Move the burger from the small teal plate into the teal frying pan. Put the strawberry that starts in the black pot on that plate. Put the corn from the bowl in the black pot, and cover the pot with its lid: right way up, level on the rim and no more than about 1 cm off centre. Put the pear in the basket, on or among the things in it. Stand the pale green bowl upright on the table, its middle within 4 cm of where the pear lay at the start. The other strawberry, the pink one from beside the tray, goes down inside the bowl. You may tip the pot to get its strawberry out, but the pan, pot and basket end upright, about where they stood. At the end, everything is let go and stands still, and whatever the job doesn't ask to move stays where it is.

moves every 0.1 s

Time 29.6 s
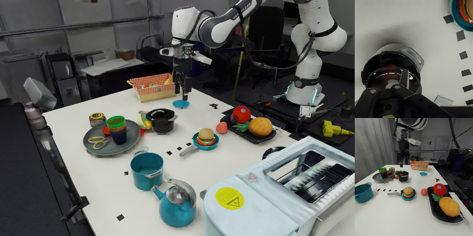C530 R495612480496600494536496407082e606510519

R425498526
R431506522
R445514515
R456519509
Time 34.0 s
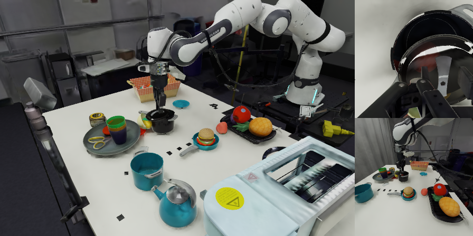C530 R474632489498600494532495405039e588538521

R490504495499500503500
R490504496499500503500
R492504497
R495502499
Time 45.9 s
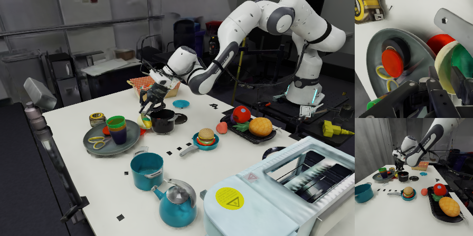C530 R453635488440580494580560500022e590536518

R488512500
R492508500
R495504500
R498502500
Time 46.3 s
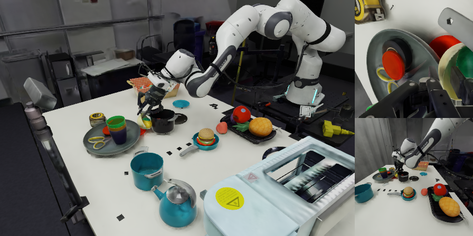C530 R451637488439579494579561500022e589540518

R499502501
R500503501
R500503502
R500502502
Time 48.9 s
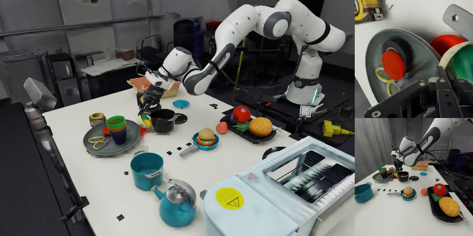C530 R450636487442582494582558500005e588541519

R492484492499500492495
R489480494499500491495
R486474497499499491495
R484470500498499492495
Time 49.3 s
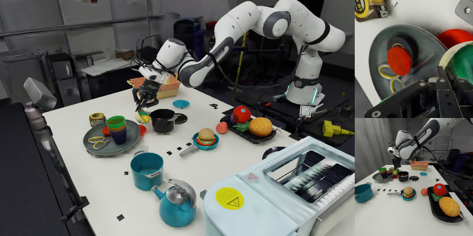C530 R448631486448585496585552500004e588541520

R488467500498499493495
R492465500497499494495
R501472497497499494495
R509479494497499494495
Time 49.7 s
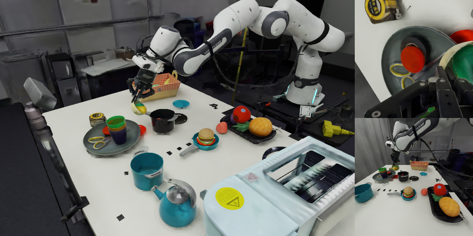C530 R445619487451587497587549500004e587541522

R518487491496499491495
R525492489496499488495
R538496485496499484495
R547498481496499482495
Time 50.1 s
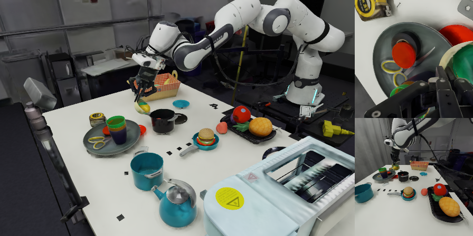C530 R450618484459591497591541499004e588538521

R563501475496499478495
R577503471497499475495
R589503468497499472495
R595502466497500471495
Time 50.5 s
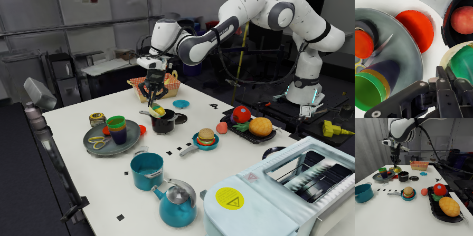C530 R467621477479598496598521500004e591533520

R599501466497500471495
R600501467497501473495
R600500468497501476495
R600499469497502479495
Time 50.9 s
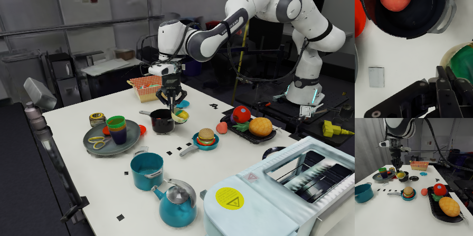C530 R491623467503600496600497501004e595526517

R601498469497502480495
R603496470497502481495
R604495471498501482495
R604495472498501482495
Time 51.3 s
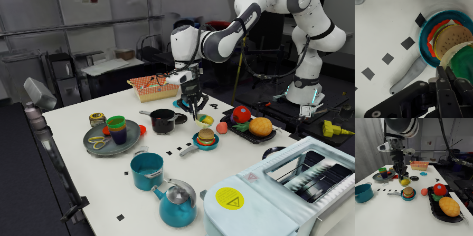C530 R516626457519598495598481500004e601518516

R602495474498501482495
R599496475498502481495
R592503477498502486495
R586510477498502490495
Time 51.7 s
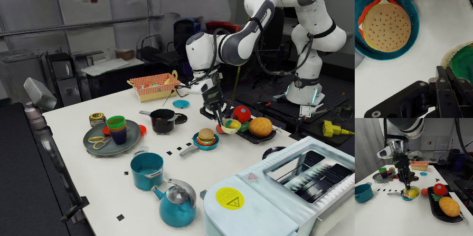C530 R540628449533594495594467500004e606512514

R574517480498502494495
R563521482498502497495
R548525487498502499495
R536528491498502499495
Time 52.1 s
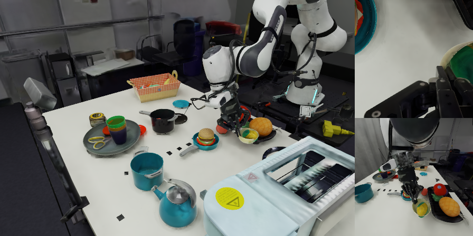C530 R556637444535593497594465501004e609511512

R524527495497503499495
R516527495497503499495
R510524495497503498495
R508522494497502498495
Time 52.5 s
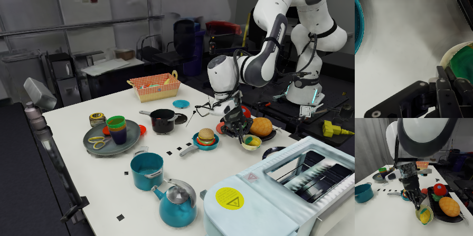C530 R559646445535594497594465500004e609512510

R507518493497502498495
R506516492497502499495
R505510491497501499495
R505504491497501499495
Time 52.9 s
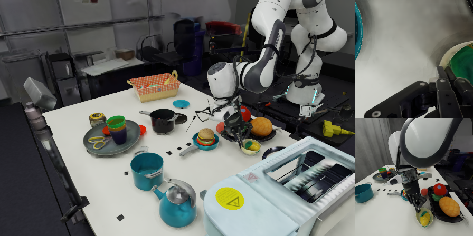C530 R560651446535594496594465499004e607515509

R505500491497501498495
R505498491497501499495
R505498491497501499495
R505498491497501499495
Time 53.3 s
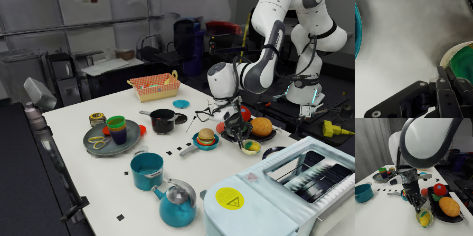C530 R560651445535594496594465499004e607515509

R505498492497501499495
R504499494
R502499497
hold
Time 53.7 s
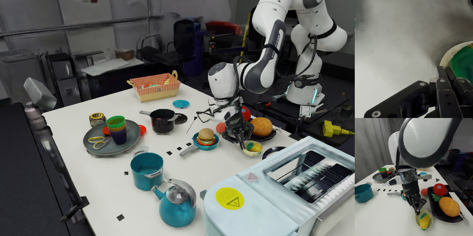C530 R561651443536593494593464499004e607515509

hold
hold
hold
hold
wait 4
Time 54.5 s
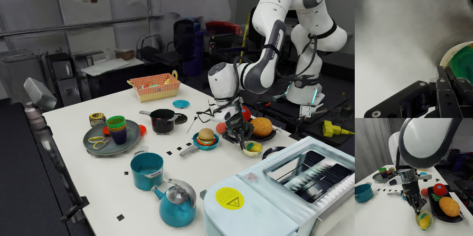C530 R561651443536593494593464499004e607515509

R500499501500500499530
R500499501500500499530
R498493501500500499528
R496486502500500500519
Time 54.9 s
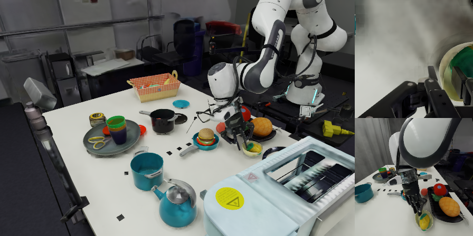C530 R560651443536593493593464499030e607514510

R490473504500500500510
R485461506
R481457510497498499500
R479458514494497500500
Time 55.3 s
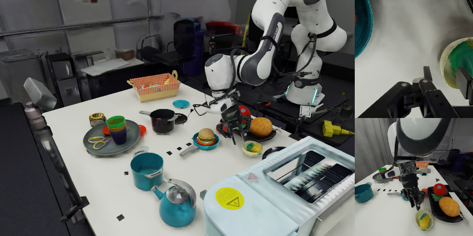C530 R555643444534594491594466500035e608512512

R472459523489496500500
R467459530485495501500
R459458539482494501500
R454456545480493502500
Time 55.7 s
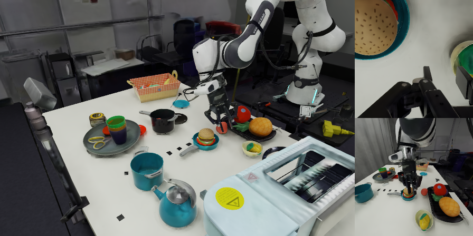C530 R542632452532592477595470509035e607508521

R449463549477492502500
R446470549475491502500
R442481547475491502500
R438490545476491502500
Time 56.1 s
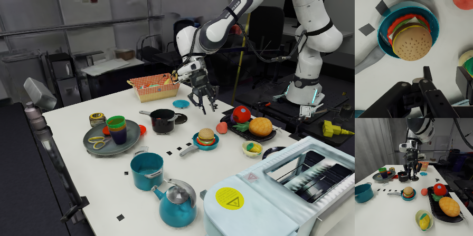C530 R525623470529586458595478522035e603507533

R435497541476491502500
R432502539476491502500
R430504538475491502500
R429505538475491502500
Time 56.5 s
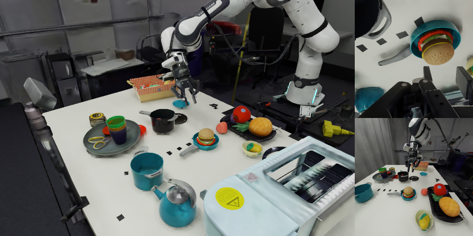C530 R507621485530575441594488532035e594519543

R436505533478492502500
R442506528481493502500
R457506517484494501500
R468506509487495501500
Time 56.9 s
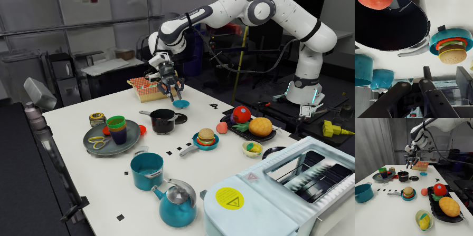C530 R492622495530564430593498538035e584538551

R479513503491496500500
R485519501495496500500
R494525497498497499500
R500531494499497499500
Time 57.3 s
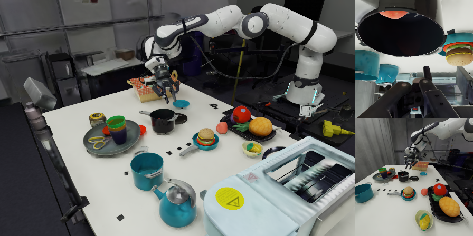C530 R487626497530560426592501539035e581552552

R505530493501497499500
R507526492501497499500
R506523493502497499500
R505522494
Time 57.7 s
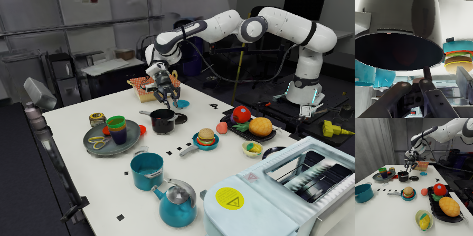C530 R489632496532558425592501540035e581556551

R504522495e499509494
R504523495503499500500
R503519496503499500500
R504515497503499500500
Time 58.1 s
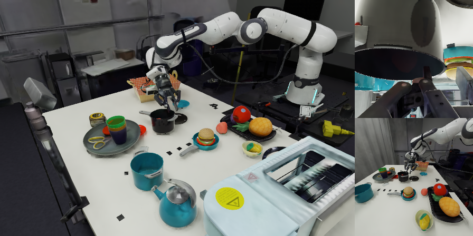C530 R489636495532558425592501540035e581558551

R504511497503498500500
R504509497503498500500
R504508497503498500500
R504508497503498500500
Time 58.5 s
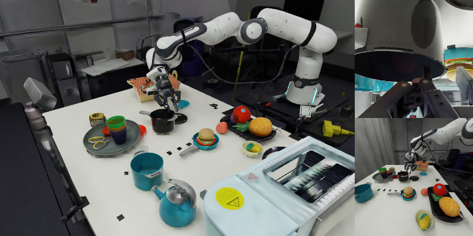C530 R489637494532558425592501540035e581558551

R504508498503498500500
R503507500
R502506502
R501504503
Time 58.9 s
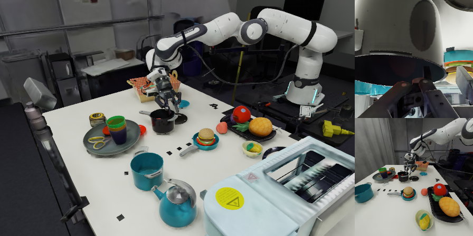C530 R490638494533560427591500541035e581558550

R500502503
R499501502
hold
hold
hold
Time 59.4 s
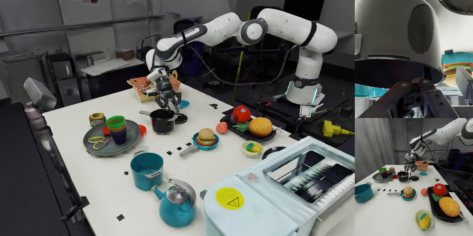C530 R490639494533560428591500541035e581558550

R499499500499500500465
R499499500499500500465
R499499500499500500468
R499499500499500500479
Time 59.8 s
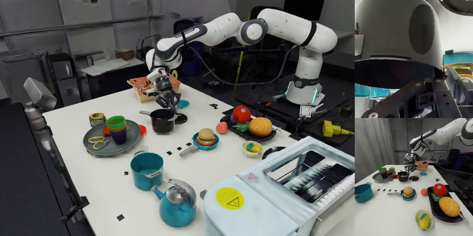C530 R490639494533561427591500541009e581559550

R500499500499500500488
R501499499499500499494
R501499499499500499494
R501499499499500499494
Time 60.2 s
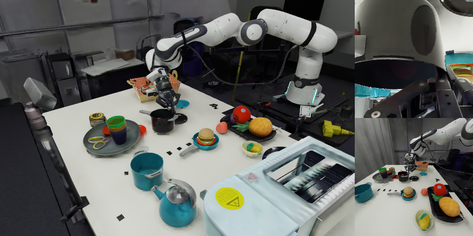C530 R490639494533561427591500541006e581559550

R502499499
R502499499
R502499499
R502499499
R501491499
R501484500
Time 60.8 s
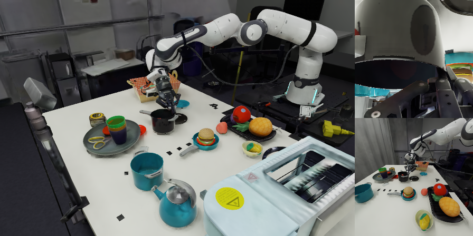C530 R490639494533560427591500542005e581559550

R501468502
R502453504
R504450510
R509452514502502499495
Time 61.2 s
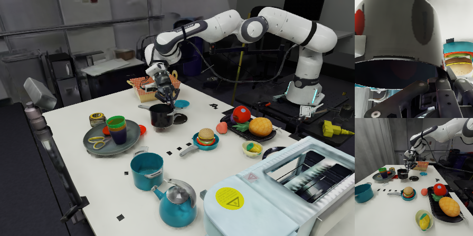C530 R489630495533560427591502542005e581555551

R514463518506505499495
R518472520510508498495
R523479530516512499495
R529482541520514499495
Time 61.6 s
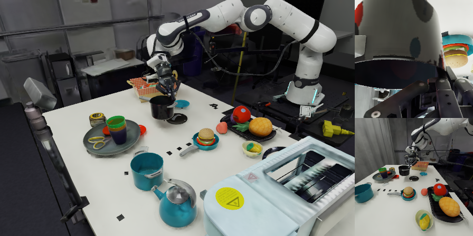C530 R490623500529565430593499537005e584540553

R540480559526518499495
R549478574531521500495
R557479585536524500495
R565481588538526500495
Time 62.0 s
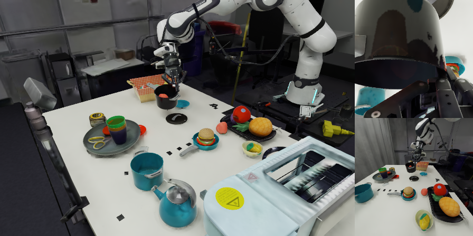C530 R496619518518582446598491518005e594518552

R569492584540526497495
R567500578541525494495
R562509569540524492495
R554515562539523492495
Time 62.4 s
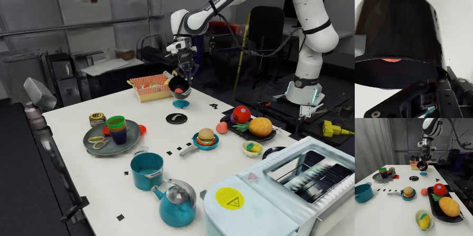C530 R512621541518596479598480490005e606503548

R544517553534520493495
R536516547530518495495
R526510536525515497495
R517506529521513498495
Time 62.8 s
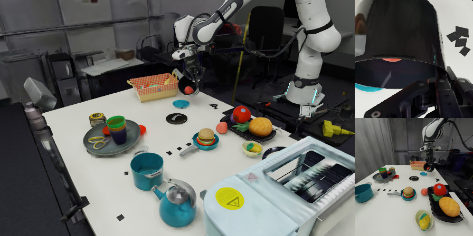C530 R522627553525597505592477469005e608502544

R509506521517509498495
R505508517515506498495
R498513514517504494495
R490517511521503492495
